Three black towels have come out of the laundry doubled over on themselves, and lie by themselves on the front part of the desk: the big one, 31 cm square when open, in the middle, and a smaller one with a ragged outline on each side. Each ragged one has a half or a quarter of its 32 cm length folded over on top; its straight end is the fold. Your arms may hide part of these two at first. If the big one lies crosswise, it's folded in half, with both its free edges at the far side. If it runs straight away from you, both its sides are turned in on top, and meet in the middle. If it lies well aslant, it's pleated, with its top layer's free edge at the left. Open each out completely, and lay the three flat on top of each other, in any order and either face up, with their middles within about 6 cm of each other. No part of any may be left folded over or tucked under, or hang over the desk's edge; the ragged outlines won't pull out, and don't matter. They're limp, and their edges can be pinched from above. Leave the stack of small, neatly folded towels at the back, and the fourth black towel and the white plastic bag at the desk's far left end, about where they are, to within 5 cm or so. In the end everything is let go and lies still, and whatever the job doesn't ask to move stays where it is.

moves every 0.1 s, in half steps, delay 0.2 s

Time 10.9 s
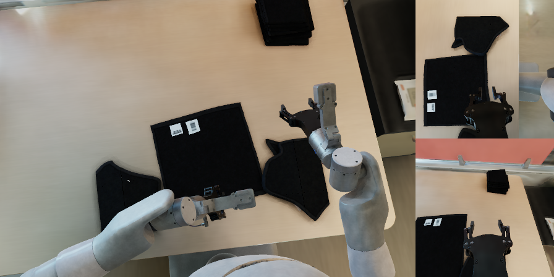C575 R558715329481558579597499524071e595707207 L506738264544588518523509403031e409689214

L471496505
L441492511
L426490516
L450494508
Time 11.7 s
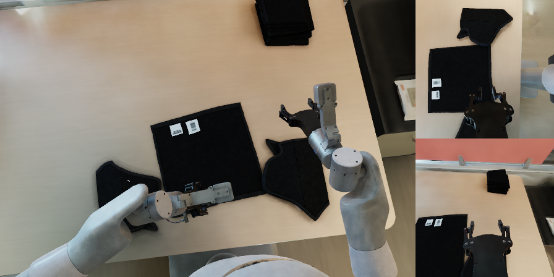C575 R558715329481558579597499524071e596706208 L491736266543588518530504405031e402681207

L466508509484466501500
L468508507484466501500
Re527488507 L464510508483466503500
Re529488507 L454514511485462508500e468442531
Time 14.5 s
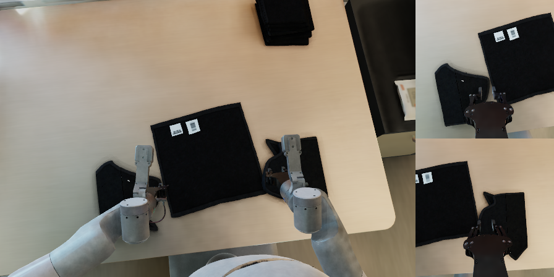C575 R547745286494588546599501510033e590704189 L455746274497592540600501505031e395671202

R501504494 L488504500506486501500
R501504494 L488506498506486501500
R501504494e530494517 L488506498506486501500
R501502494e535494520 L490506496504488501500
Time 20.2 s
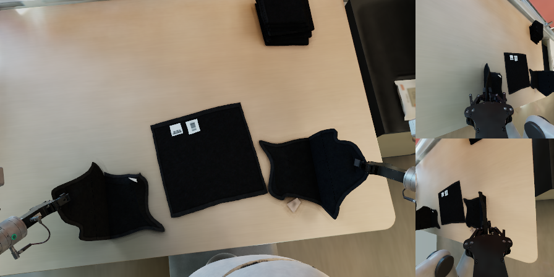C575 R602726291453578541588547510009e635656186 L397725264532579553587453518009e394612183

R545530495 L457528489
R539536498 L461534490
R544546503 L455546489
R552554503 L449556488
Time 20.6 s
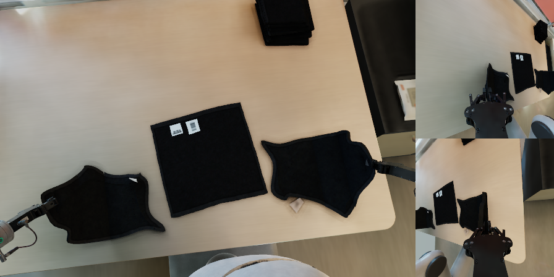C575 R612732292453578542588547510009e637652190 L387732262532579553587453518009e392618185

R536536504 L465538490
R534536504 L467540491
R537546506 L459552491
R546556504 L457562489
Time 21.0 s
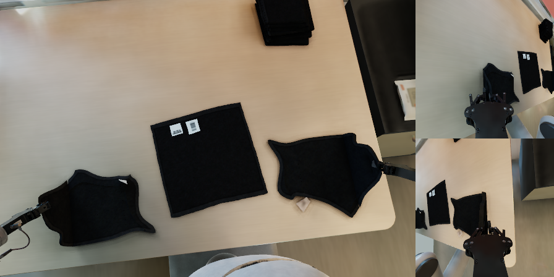C575 R620741293453578541588547510009e639650197 L379740260532579553587453518009e389627188

R530536505 L471542491
R527532507 L475538492
R529538507 L469542493
R524522504498500500525e502506527 L480528497500500500524
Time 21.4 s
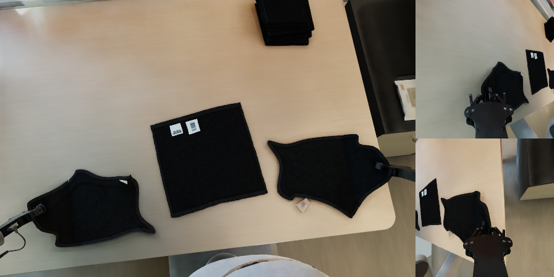C575 R627751293453578541588547510009e641650204 L372750259532579553587453518009e388637190

R507498507500498500525e499510504 L494506499500500500524
R498482510502500500519 L500488500500500500519
R500478502500500500505 L500478500
R499442496 L500440500
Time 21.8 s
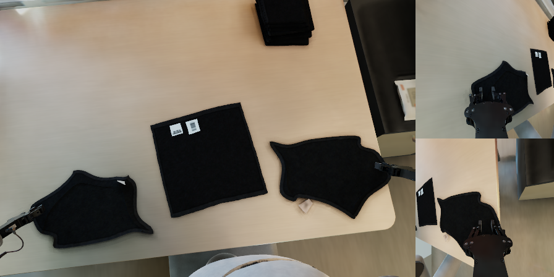C575 R630752294454579541588547510032e641650206 L369752258532579553587453518031e388639190

R499408494 L500404502
R501438494 L495432503
R501486492 L502478502
R499502494 L506500501
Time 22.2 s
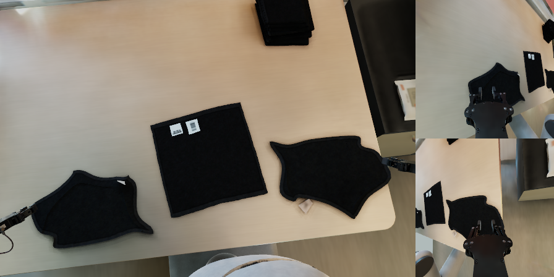C575 R630739295454579541588547510032e640649201 L368739258531579553587454518031e389631188

hold
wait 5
L530504505499500506500
L559508512496500512500
L577508513494502511500
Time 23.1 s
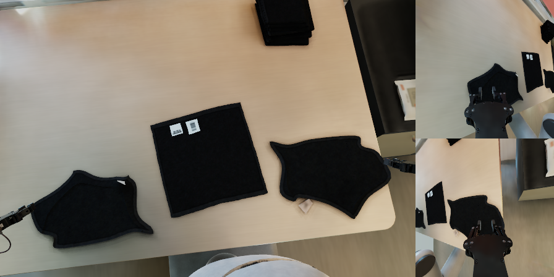C575 R630739294453579540588547510032e640649200 L370740259529580553588456519031e389628188

L553502511497502506500
L553500513499502506500
L558506516498500512500
L576506519496502512500
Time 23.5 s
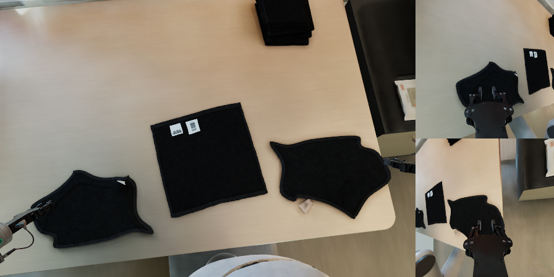C575 R630739294453579540588547510032e640649200 L382741260523584549591463520031e390623187

L553500513497502508500
L553500513499502506500
L561506514496500512500
L578504519496502512500
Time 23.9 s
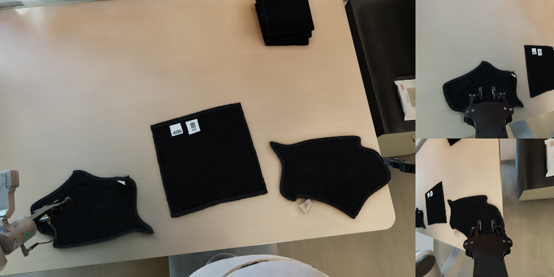C575 R630739294453579540588547510032e640649200 L393743263517587547593471521031e391622186

L559502514499502506500
L557504513497502506500
L562506514496502510500
L580504519496502510500
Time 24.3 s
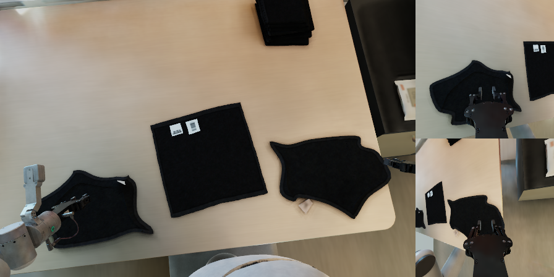C575 R630739294453579540588547510032e640649200 L405744265509589544595480522031e390624187

L555502513497502506500
L561502514499502506500
L562506514496500512500
L580506517497504508500
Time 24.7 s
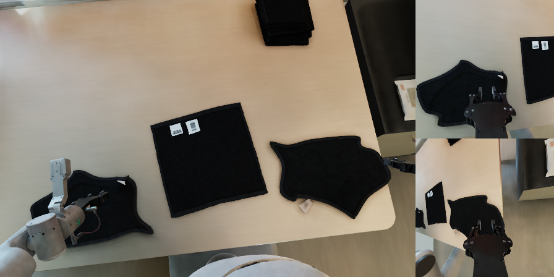C575 R630739294453579540588547510032e640649200 L416746268502591541597488522031e389632189

L556502515499502506500
L549502512499502504500
L543502511497502506500
L543502511499502504500
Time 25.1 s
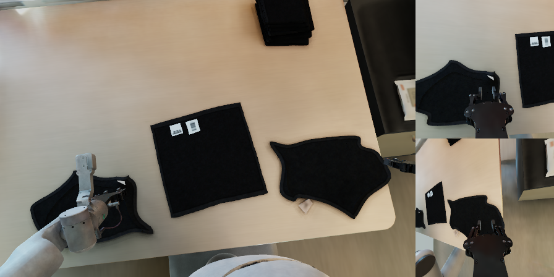C575 R630739294453579540588547510032e640649200 L427747270497592539598494521031e388643192

L535500510500500502500
L527500507500500502500
L523500506500500502500
L520500503
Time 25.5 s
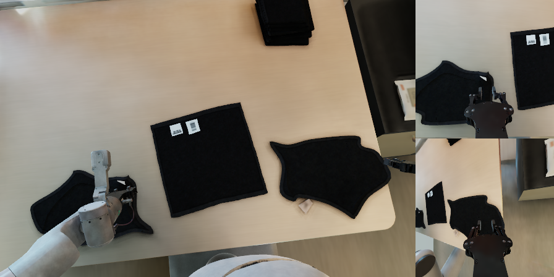C575 R630739294453579540588547510032e640649200 L434747272494593537598498521031e389651195

L520500503500502502500
L518502503
L518502503498500502500
L512500500
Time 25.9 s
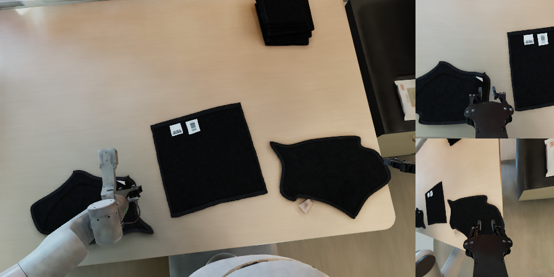C575 R630739294453579540588547510032e640649200 L437748273493593537598499520031e389656197

L508500501
hold
hold
hold
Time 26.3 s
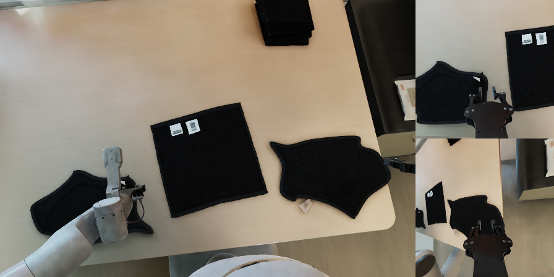C575 R630739294453579540588547510032e640649200 L439748273492593536598500521031e390658198

hold
L496518497
L494530497
L495534495
L496528497
L496522497
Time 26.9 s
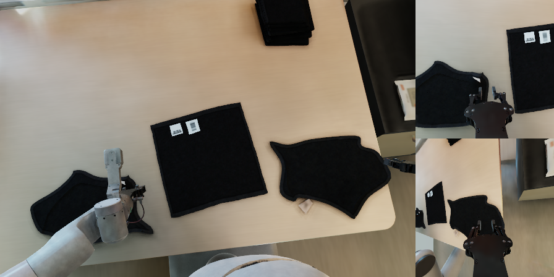C575 R630739294453579540588547510032e640649200 L438752273492593536598500520031e390660198

L496516497
L498514498
L498514498
L500516500
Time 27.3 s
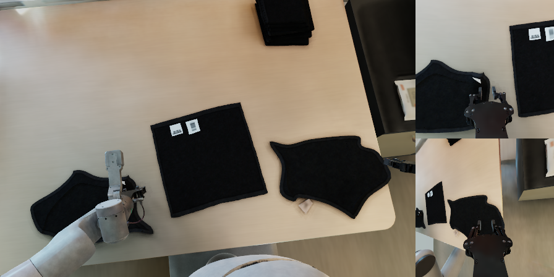C575 R630739294453579540588547510032e640649200 L437756272492593536598500520031e391661198

L500516500
L500512498
L498506498500500500468
L498502498500500500468
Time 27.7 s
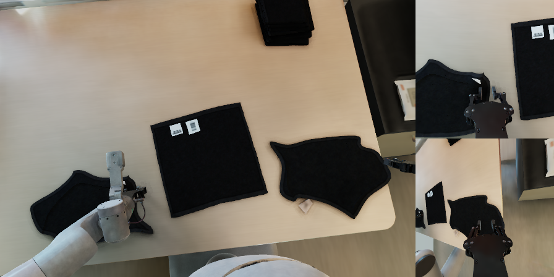C575 R630739294453579540588547510032e640649200 L437758272492593536598500520031e391663198

L498502498500500500480
L498502498500500500491
L498502500500500500491
L498500500500500500491
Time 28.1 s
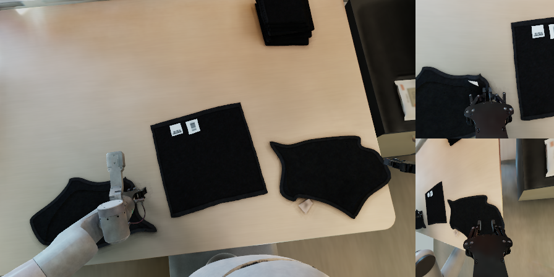C575 R630739294453579540588547510032e640649200 L438758272492593536598500520009e391663198

hold
hold
hold
hold
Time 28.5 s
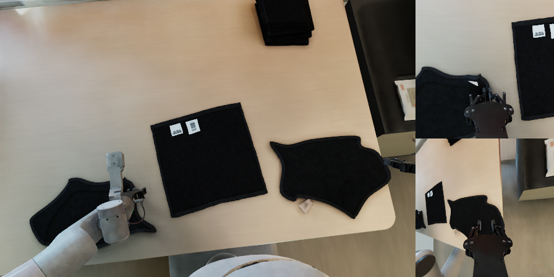C575 R630739294453579540588547510032e640649200 L437758272492593536598500520009e391662198

L512470502501500494491
L523440506504500487491
L539414521507500483491
L551406525506500479491
L567410535508502479491
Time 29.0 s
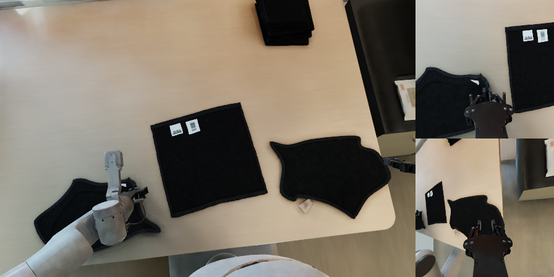C575 R630739294453579540588547510032e640649200 L442749273500593537597492521009e390658197

L574420543507500483491
L576444541506500487491
L570462540506502489491
L567472535504502488491
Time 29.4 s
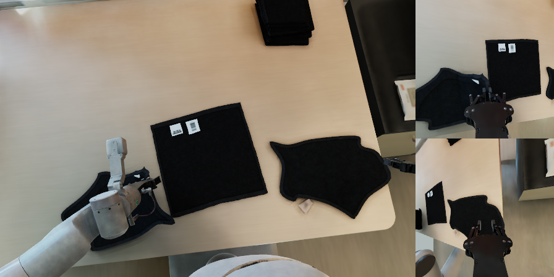C575 R630739294453579540588547510032e640649200 L456734279511591540595479521009e390659200

L540480527503500494491
L542488525503500494492
L555490533504500490492
L567490537502500488492
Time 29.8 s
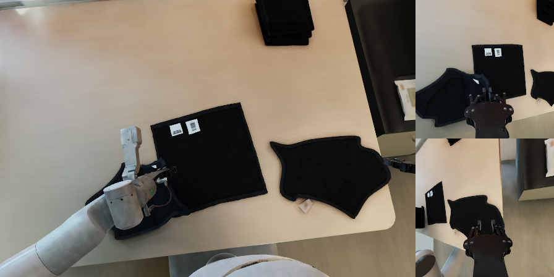C575 R630739294453579540588547510032e640649200 L466730285516589542594473520009e394668208

L540494525501500494492
L543496523501500492492
L556498530502498490492
L567498535504500488492
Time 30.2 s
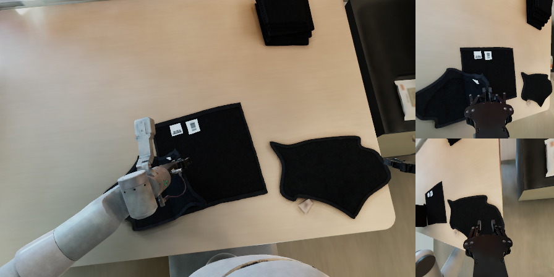C575 R630739294453579540588547510032e640649200 L477729290522588543592467520009e399676215

L543498523503500492492
L543502521501500494492
L556504530e532514550
L568504531501500494492e539514557
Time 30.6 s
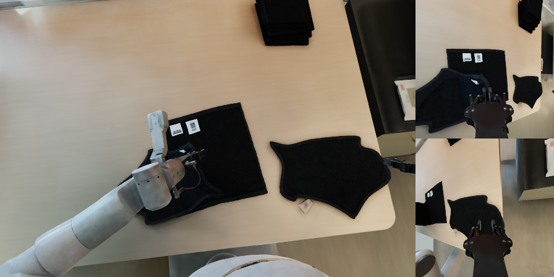C575 R630739294453579540588547510032e640649200 L487729296527586544590461520009e405681222

L543500523
L543508519
L554514527
L568518528
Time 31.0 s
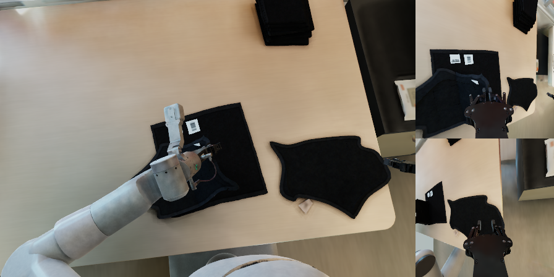C575 R630739294453579540588547510032e640649200 L497731301529585545589459520009e412684230

L543510519e526498537
L540520513501500496492e521494530
L547532520
L558540516
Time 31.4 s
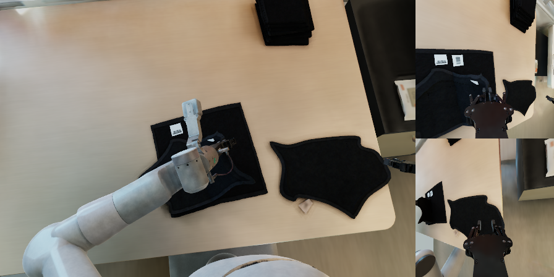C575 R630739294453579540588547510032e640649200 L508734306530584545588458520009e421687237

L539524510
L533530508501500494492
L541544511501500492492
L544554503499500494492
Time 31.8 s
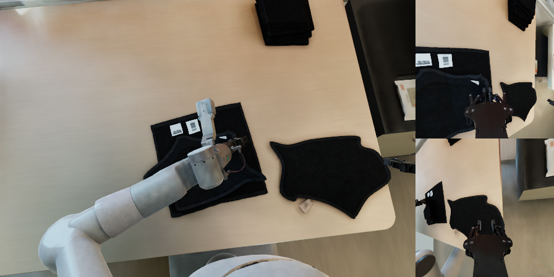C575 R630739294453579540588547510032e640649200 L517740309532583546587455520009e427689240

L536546504501500494492
L530544503501500492492
L516524503501500496524
L504506499498500500524
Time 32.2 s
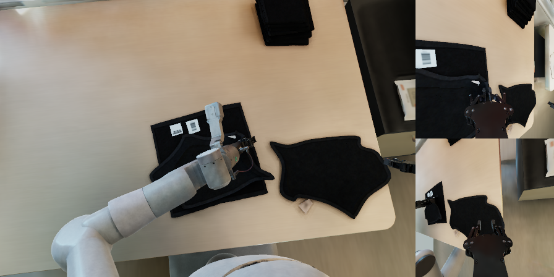C575 R630739294453579540588547510032e640649200 L525750310537580547585450519009e432692239

L502488500500500500519
L502476502
L502434502
L499398504
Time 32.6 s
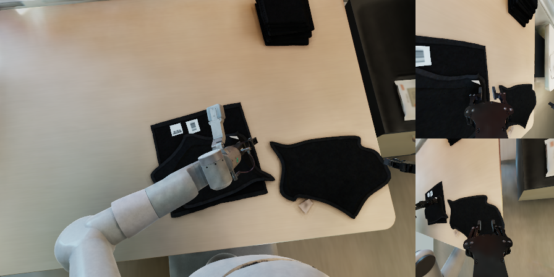C575 R630739294453579540588547510032e640649200 L525750310536581546585451519031e432693240

L503426507
L503474505
hold
hold
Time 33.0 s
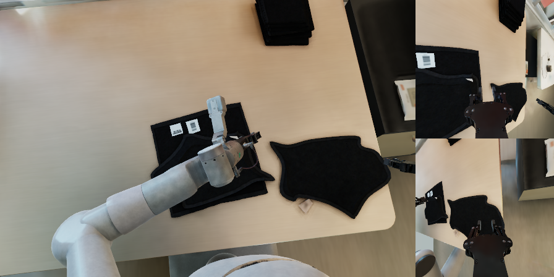C575 R630739294453579540588547510032e640649200 L525737310537580547585450519031e430690241

hold
L470494495500500502500
L440490492499500504500
L426488494501498506500
L456492497
L456494495502500502508
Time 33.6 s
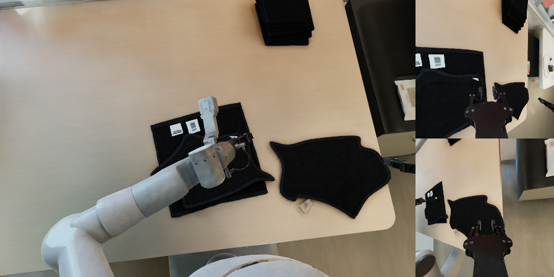C575 R630739294453579540588547510032e640649200 L516736309534581547586453519031e425688239

L440490492500500502508
L426488494499498504505
L456490497
L456492497501500504505
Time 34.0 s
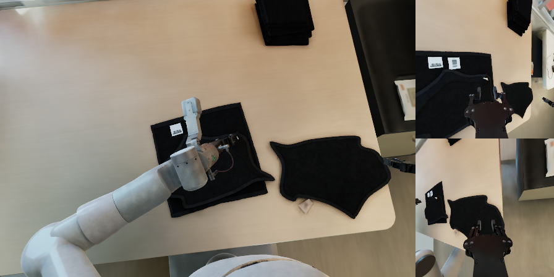C575 R630739294453579540588547510032e640649200 L504734307532582547587455520039e416685235

L442490493501500504505e457468479
L428488494501500504500e450462469
L454492496
L454490496501498504500
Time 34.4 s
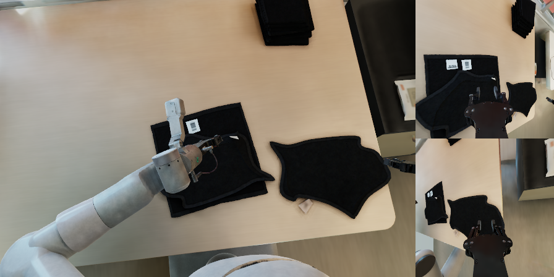C575 R630739294453579540588547510032e640649200 L493732306530583547588457519043e409680230

L442490493
L428488494501500504500
L454492496
L456492497501498504508
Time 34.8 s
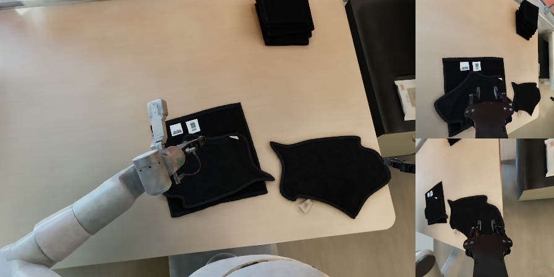C575 R630739294453579540588547510032e640649200 L482731305528583548589459519043e402675224

L442490493501500504508
L426488492501498504505
L454492494
L456492495499500504505
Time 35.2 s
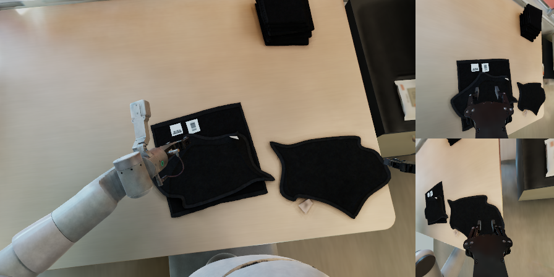C575 R630739294453579540588547510032e640649200 L470729303525584549590462520050e396669218

L442490493501500504505
L426486496503498505500
L454492494
L454492494499500504500
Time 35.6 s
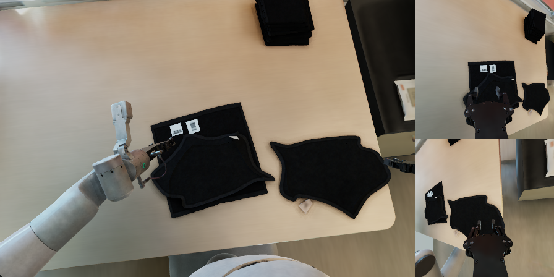C575 R630739294453579540588547510032e640649200 L459727302523584549591464520054e392662211

L442490493499500504500
L424488494501498506500
L450492498
L450494496501498504508
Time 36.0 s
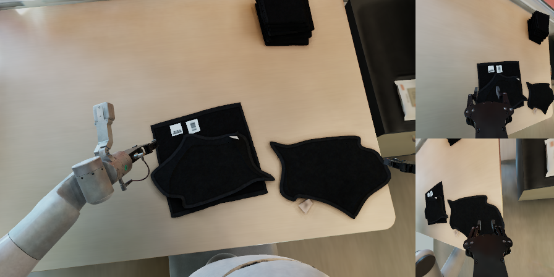C575 R630739294453579540588547510032e640649200 L448725300521585549592466520054e389655205

L440490494501498504508
L422490493501498506505
L452492498
L450494496499498504505
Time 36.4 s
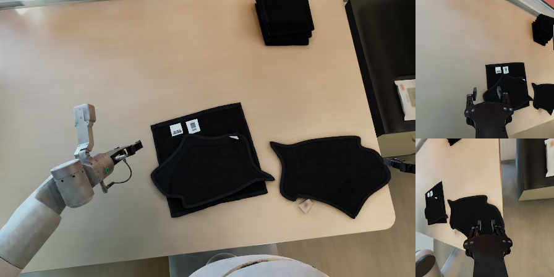C575 R630739294453579540588547510032e640649200 L437724299518585550593469520062e388649199

L438490494499498504505
L426488496501496506500
L452492498
L460494497
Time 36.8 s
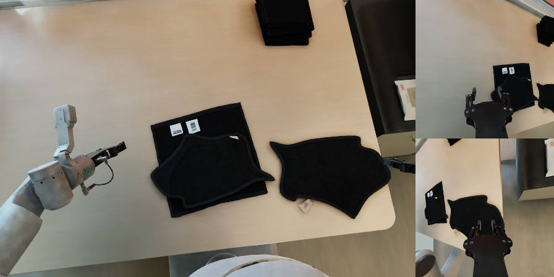C575 R630739294453579540588547510032e640649200 L426722298515585550593471521066e388643195

L462494496502500502500
L460494497
L470496497500500502500
L474498498
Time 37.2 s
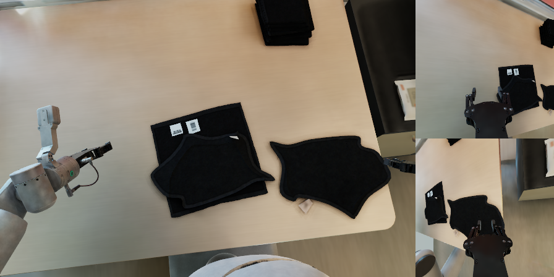C575 R630739294453579540588547510032e640649200 L419721297514585551594472521066e388640192

L480498499500498502500
L482498499
L484496499
L482496499502500502500
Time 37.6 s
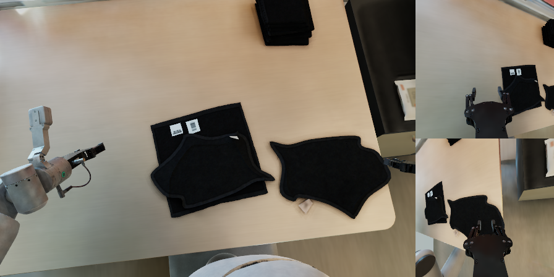C575 R630739294453579540588547510032e640649200 L415721296513585550594473521066e388638190

L482496499
L488498500
L494500501
hold
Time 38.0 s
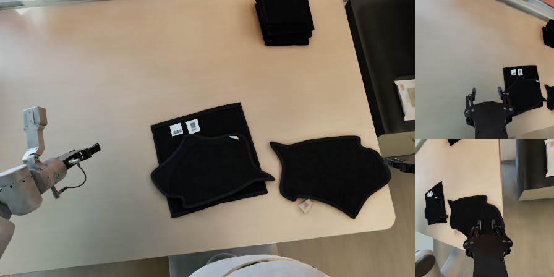C575 R630739294453579540588547510032e640649200 L412720296512585551594474521066e388637190

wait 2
R498502502e500502498
R489504506502500500500e500504500
R478506513504498501500e500508502
R464508520506498501500e499510506
